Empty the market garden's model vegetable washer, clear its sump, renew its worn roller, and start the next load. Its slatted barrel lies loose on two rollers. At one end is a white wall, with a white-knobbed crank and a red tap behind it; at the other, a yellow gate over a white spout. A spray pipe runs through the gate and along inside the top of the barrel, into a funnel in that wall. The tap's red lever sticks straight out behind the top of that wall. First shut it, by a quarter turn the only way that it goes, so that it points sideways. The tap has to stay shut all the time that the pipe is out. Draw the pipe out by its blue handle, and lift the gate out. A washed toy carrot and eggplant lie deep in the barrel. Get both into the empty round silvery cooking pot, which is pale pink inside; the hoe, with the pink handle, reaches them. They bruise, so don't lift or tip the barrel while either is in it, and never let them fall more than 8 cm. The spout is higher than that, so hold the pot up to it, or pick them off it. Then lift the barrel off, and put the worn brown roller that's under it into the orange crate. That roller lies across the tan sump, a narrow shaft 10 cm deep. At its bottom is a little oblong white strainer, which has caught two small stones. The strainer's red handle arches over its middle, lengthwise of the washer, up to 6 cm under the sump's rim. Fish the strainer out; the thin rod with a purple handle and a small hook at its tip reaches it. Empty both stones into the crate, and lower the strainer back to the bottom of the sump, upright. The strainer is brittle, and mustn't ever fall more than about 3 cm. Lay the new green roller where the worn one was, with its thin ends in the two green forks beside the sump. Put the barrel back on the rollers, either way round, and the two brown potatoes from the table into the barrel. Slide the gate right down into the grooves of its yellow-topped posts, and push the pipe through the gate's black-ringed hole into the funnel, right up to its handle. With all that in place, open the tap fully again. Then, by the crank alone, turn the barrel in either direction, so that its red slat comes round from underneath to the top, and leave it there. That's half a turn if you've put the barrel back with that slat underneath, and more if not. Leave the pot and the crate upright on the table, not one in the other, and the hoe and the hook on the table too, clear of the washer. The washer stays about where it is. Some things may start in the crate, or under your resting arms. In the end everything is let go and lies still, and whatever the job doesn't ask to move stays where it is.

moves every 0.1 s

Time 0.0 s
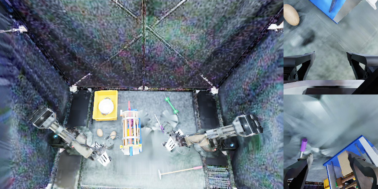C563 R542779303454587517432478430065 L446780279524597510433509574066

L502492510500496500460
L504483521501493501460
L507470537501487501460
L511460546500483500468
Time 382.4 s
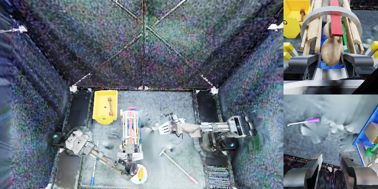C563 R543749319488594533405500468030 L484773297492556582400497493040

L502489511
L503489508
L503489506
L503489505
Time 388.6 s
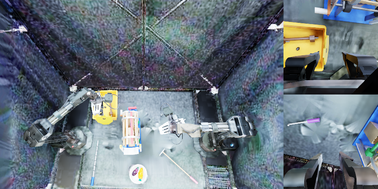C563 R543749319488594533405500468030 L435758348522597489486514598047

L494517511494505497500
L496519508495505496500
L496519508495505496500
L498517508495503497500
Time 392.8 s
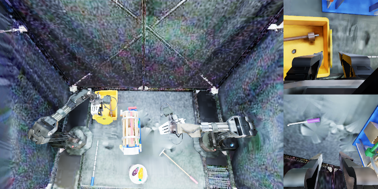C563 R543749319488594533405500468030 L431773350525595481495521598033

L504515495
L504515495498501500500
L504511496
L504510496
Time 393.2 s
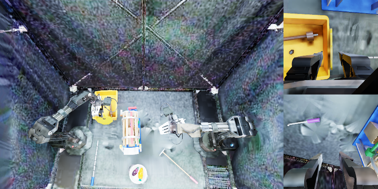C563 R543749319488594533405500468030 L430777349525595481495521598033

L504509496
L505509497
L505508497
L504508497
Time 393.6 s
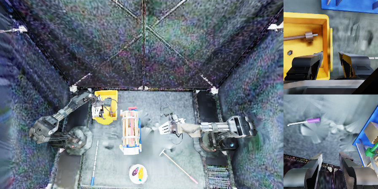C563 R543749319488594533405500468030 L431780348525595481495521598033

L504508496
L504507497
L504505497
L504503498
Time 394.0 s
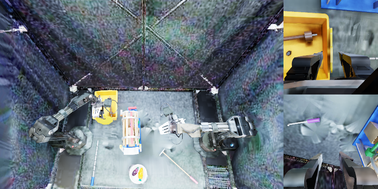C563 R543749319488594533405500468030 L431781348525595481495521598033

L504503498
L504503498
L504502498
L504502498
L504502498
L504502498
L504502498
L504502498
L503501499
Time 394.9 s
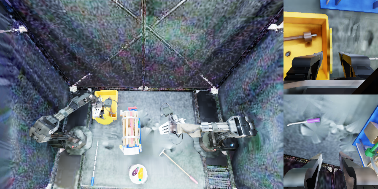C563 R543749319488594533405500468030 L431781347525595480496522597033

L503501499
L502501499
L502501499
L502501499
L502501499
L502501499
L502501499
L502501499
L502501499
L502501499
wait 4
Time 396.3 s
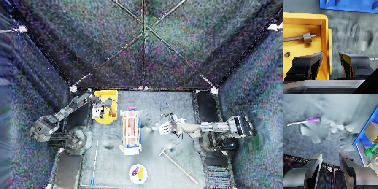C563 R543749319488594533405500468030 L431782347525595479496522597033

L499500501500500499468
L499499502500500499468
L499499502500500500481
L498499502
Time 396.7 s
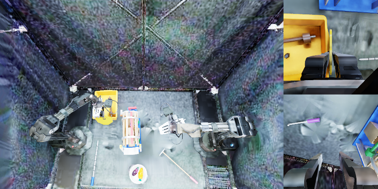C563 R543749319488594533405500468030 L432782347525594479497522597005

L498499502
L499499502
L499499502
L499499503
L499499502
L499499503
L499499502
L498499502
L499499503
L499499503
L499499503
L499499503
L499499503
L499499503
L499499502
L499499502
L500499502
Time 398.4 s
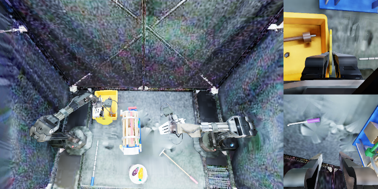C563 R543749319488594533405500468030 L431782347525594479497523597005

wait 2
L500487501
L500475501
L503460496
L506452490499500500496
